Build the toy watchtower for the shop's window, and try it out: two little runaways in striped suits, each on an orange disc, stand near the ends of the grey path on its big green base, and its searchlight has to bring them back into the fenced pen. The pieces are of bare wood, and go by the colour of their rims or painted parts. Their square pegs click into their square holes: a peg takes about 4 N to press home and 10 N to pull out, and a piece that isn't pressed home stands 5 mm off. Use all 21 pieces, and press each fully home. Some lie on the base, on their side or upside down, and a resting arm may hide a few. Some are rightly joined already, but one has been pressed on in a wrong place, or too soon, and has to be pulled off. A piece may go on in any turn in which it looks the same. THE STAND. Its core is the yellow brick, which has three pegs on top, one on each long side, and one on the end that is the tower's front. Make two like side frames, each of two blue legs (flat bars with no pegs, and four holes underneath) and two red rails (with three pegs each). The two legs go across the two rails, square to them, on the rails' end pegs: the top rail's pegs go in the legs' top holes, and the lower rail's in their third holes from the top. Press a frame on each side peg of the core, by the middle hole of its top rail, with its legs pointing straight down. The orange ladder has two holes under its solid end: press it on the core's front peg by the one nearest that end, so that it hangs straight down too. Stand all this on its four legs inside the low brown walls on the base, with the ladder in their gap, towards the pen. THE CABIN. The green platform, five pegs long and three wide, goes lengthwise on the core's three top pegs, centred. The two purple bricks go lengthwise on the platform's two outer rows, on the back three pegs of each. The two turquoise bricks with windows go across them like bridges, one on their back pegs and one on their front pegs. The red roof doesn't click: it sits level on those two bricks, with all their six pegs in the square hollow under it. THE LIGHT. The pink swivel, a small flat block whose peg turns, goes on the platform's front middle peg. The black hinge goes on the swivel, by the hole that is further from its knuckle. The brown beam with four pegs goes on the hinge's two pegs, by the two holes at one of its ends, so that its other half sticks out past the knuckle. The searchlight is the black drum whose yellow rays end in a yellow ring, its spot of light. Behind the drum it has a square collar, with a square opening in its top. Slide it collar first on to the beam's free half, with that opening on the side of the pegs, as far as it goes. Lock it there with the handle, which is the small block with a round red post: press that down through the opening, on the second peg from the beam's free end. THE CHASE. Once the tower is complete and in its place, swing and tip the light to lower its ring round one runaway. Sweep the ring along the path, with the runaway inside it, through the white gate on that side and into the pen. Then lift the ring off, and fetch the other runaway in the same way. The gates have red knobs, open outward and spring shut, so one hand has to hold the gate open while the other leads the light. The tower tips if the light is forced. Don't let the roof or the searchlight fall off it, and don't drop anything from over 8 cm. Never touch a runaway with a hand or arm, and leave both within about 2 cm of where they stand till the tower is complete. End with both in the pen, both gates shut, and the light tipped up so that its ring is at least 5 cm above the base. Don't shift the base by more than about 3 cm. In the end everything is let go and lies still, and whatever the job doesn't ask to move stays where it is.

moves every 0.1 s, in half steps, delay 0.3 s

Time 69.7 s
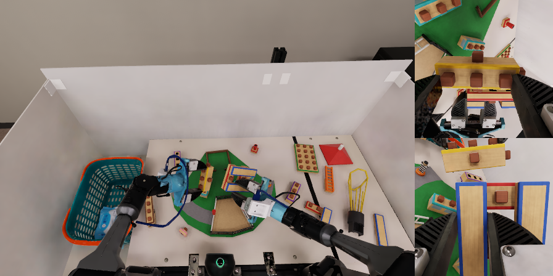C550 R521682342428530562529432567031 L492676348570557542518428567076

R471496489508484505490
R474496493507486507490
R474490496509486508490
R475486498509488508490
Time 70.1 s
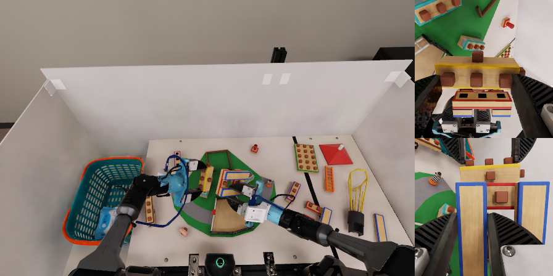C550 R516683338423528557524430568031 L492676348570557542518428567076

R476484501509488508490
R476482501509488508490
R482480498509490508490
R486480496507492507490
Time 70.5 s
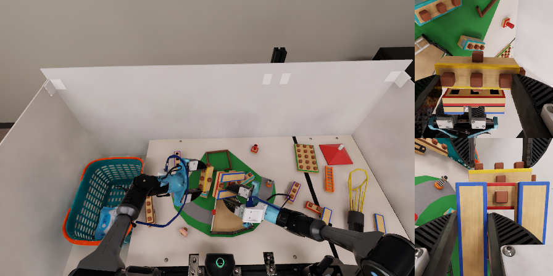C550 R513685338419527553521429568031 L492676348570557542518428567076

R492478495506494506490
R492480495504496505490
R493480496504496505490
R493480496504496505490
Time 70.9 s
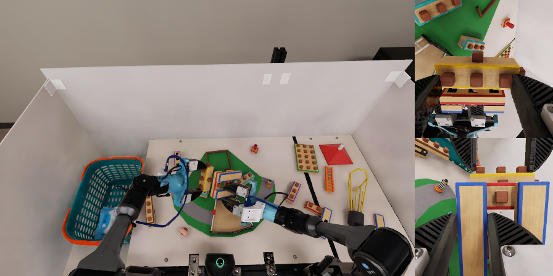C550 R511686338417525550519428567031 L492676348570557542518428567076

R493482496504498505490
R495484497
R498488499
R500492500
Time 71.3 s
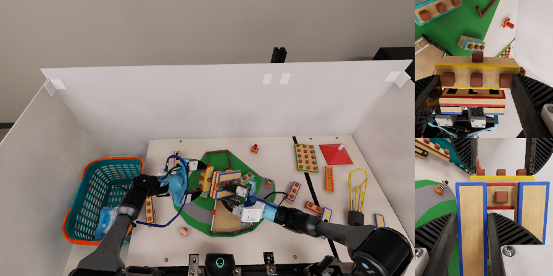C550 R511685338417524550519428567031 L492676348570557542518428567076

R500496500
hold
hold
hold
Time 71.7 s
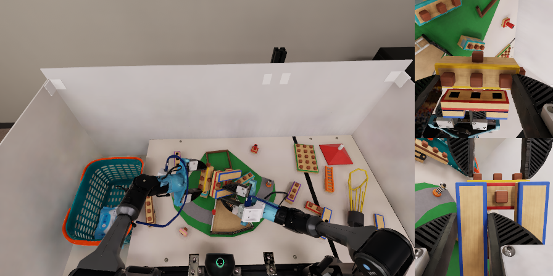C550 R511683338416523550520427566031 L492676348570557542518428567076

hold
R496498500
R490496501
R486494503500498500490
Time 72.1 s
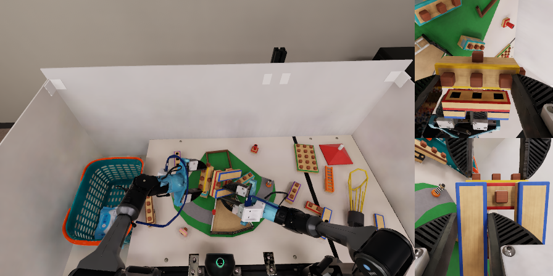C550 R511683338417522550520427566031 L492676348570557542518428567076

R489498507
R493504507
R494512506
R497518505495500497490
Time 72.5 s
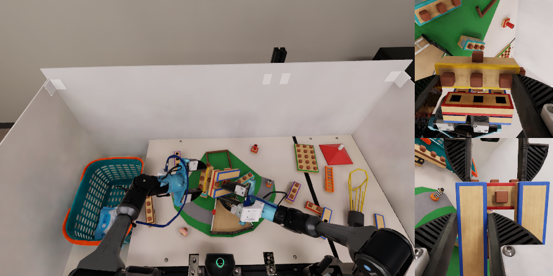C550 R509681338416521550520427565031 L492676348570557542518428567076

R497518505495500497490
R496516507
R497514505
R498512503
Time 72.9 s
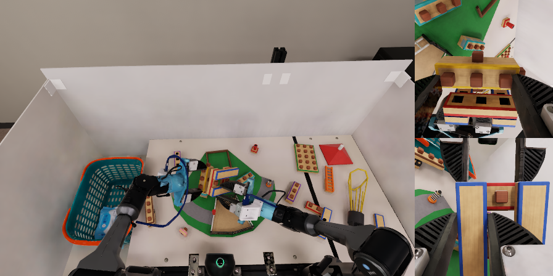C550 R508681339415520549520427565031 L492676348570557542518428567076

R500512504
R501510503
R501510503
R499508502
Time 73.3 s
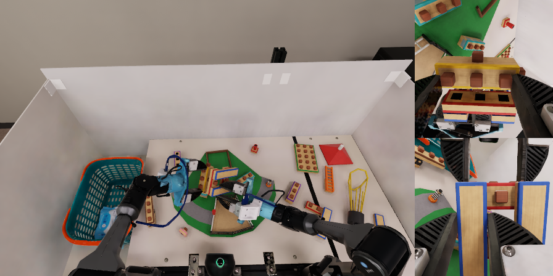C550 R508681339416521549520427565031 L492676348570557542518428567076

R499506502
hold
hold
hold
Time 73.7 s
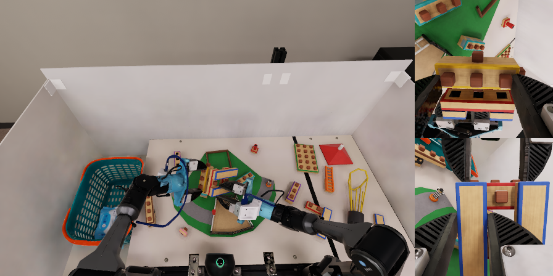C550 R508682339416522549520427566031 L492676348570557542518428567076

R506502499499502497490
R512500496
R515500495
R509500496
R505504496
R502508497
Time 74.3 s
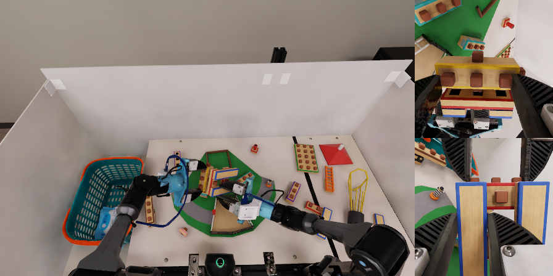C550 R508682340416522550520427566031 L492676348570557542518428567076

R500508496
R499508497
R498508499
R500508500
R500504500
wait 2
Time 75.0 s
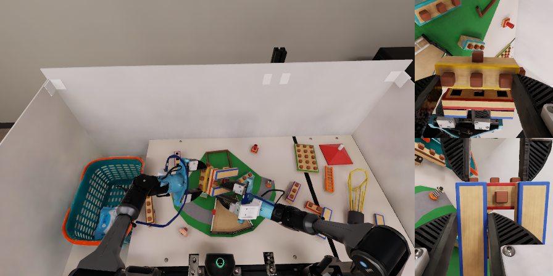C550 R508682340416523550520428566031 L492676348570557542518428567076

hold
R498502499
R497504501
R497504501
hold
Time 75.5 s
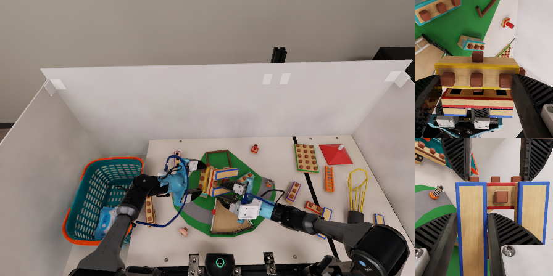C550 R508683340416523550519427566031 L492676348570557542518428567076

R497498501
hold
R497498501
R497498501
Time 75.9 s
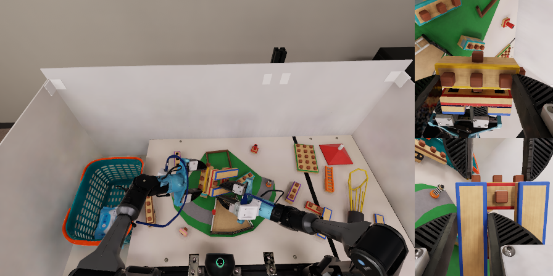C550 R508684340417524550519427566031 L492676348570557542518428567076

R496498502
R496498502
R496498502
hold
R498500503
hold
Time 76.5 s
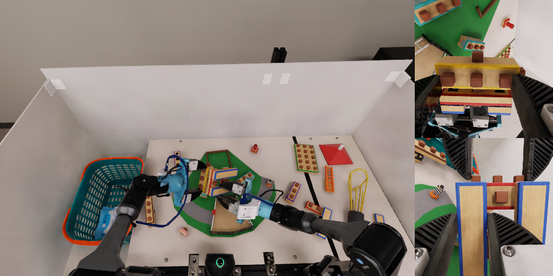C550 R507684340416523550519427566031 L492676348570557542518428567076

R496502502
R495502504
R495504504
R495504504
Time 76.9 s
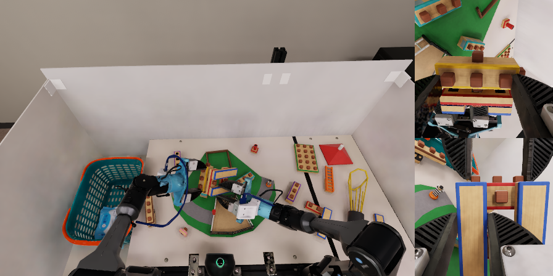C550 R507684340416523550519427566031 L492676348570557542518428567076

R496504502
hold
hold
hold
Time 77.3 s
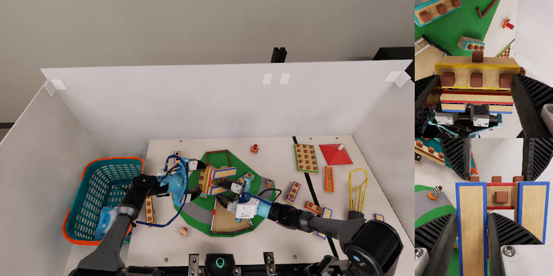C550 R506684341416523550519427566031 L492676348570557542518428567076

hold
R505530508494502494490 L512496489499504497490
R508560517489504491490 L523492479499508494490
R510558518489502491490 L523494479499508494490
R514568516483502485490 L529490473497512493490
R522578518476504478490 L536484466496516491490
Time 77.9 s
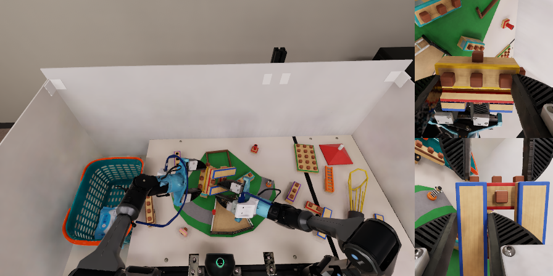C550 R506684342416522550520427566031 L492676349570557543518428567076

R517574506478510475490 L535484467496516491490
R511572493480516471490 L534482465496516491490
R515570495486514477490 L535480463496516491490
R518572495489510484490 L536476461498516492490
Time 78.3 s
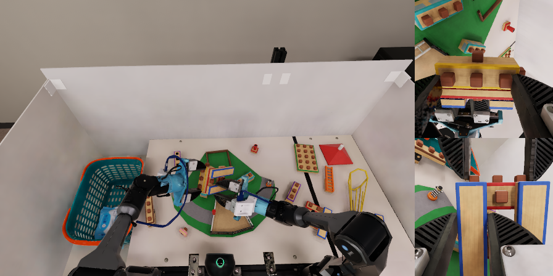C550 R505686343415523548519428567031 L491678349569558543518429568076

R519550493493504489490 L531478470498514492490
R519532493494502491490 L523480474498510492490
R516518493495500492490 L517482480500508493490
R514510492497498493490 L512484484499506494490
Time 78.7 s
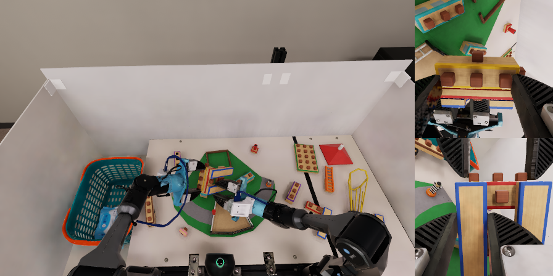C550 R504687344418524552521428566031 L491678349569559543519429568076

R511504493 L510486488499504494490
R510500492498498496490 L506488490
R509496494 L503490492499502497490
R506492494500498500490 L499492494
